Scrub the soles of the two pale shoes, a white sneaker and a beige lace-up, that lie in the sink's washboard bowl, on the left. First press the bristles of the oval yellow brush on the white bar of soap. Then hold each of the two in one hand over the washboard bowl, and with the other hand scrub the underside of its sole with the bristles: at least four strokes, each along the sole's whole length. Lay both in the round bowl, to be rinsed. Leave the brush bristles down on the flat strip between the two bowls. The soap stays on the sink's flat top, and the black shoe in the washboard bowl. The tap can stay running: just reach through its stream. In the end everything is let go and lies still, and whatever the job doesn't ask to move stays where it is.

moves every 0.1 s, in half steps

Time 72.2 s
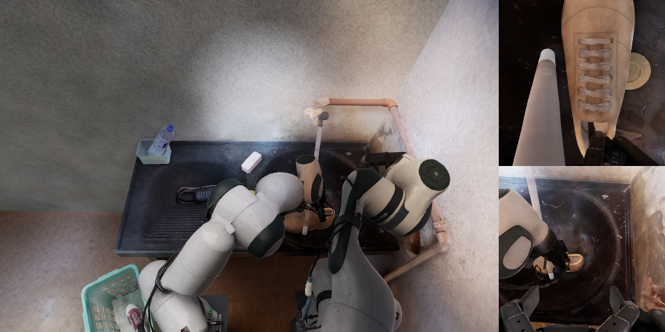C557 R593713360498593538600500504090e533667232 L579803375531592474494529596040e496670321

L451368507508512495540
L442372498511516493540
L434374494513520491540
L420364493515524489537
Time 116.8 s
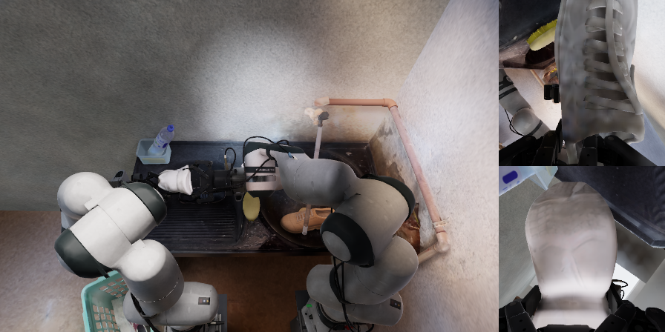C557 R438725378400508501504556417086e560641307 L439720368600500509493445583022e430642303

R496498498 L508498501496498504474
R492500493 L504496500498500502481
R493500491 L504496500498500502482
R493500491 L504496498500500500482
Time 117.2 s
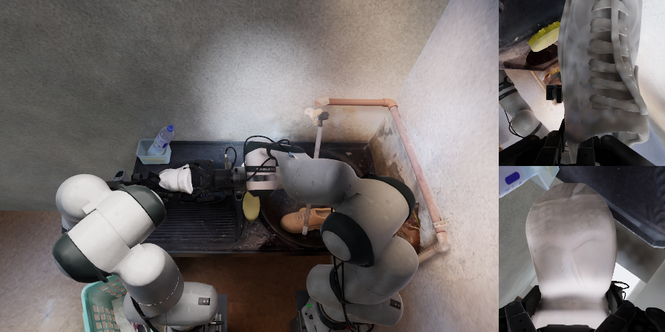C557 R438725378400508501504556417086e561641308 L439720368600502509493446584018e431641301

R493502491 L504498500
R493502491
R492502493
R492502493
R492502493
R492502493
R492502493
R492502493
R492502493
R492502493
R492502493
R492502493
R492502493
R492502493
R492502493
R492502493
R492502493
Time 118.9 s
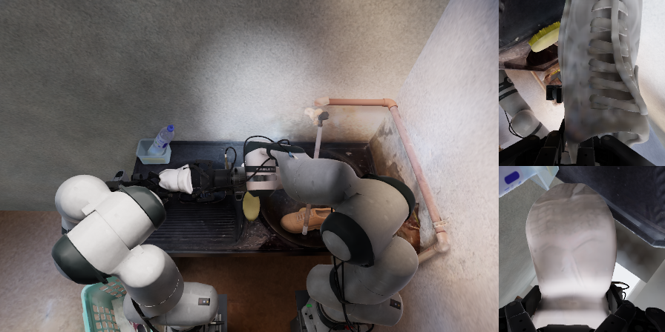C557 R438725378400508501504556417086e561641308 L439719368600503510493446584018e431641301

R492502493500500500514
R492502493
R492502493
R496504496 L500498502500500498484
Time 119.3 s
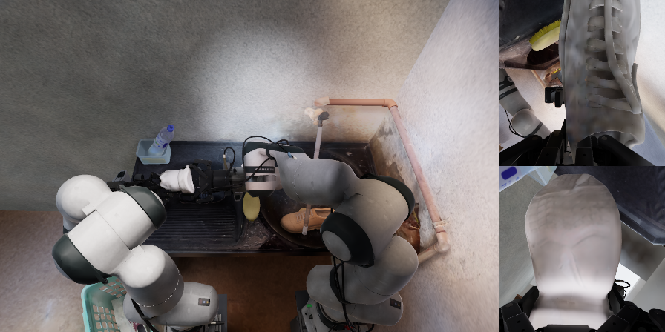C557 R437724377400507500504556417090e560641308 L440720368600502509494446584014e431641301

R502508500 L494496504502498500486
R504508502 L492494505502498500486
R504508502 L492494505502498500486
R504508502 L492494505
R504508502 L492496505
R506510502 L492496505
R506510502 L492496505
R514508505 L492496503
R522506507 L492496503
R534504506 L492496503
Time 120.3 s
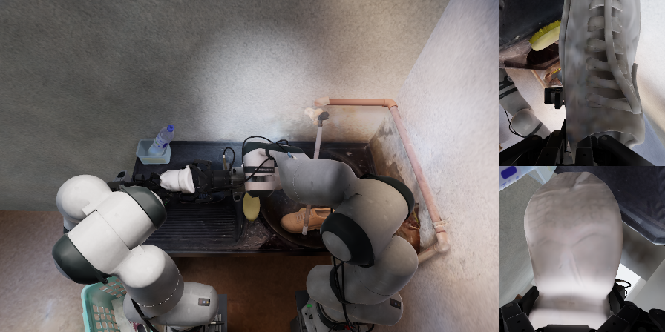C557 R437724377400507501503556417090e560641307 L440720368600502509494446584014e431641301

R546504507 L492496503
R560502504 L494496504
R568500499 L494498500
R591498492 L496500498
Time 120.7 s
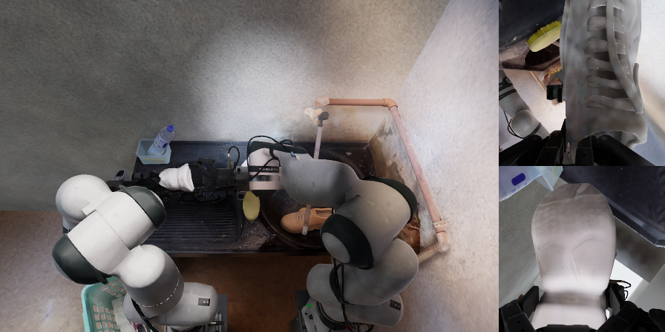C557 R441724379400506502502556417090e560640305 L440719369599502510493445583014e431641300

R607496487 L498502496
R591496486 L500502494
R591498488505490484500 L507506490
R593500486512482473500 L513506491496506498490
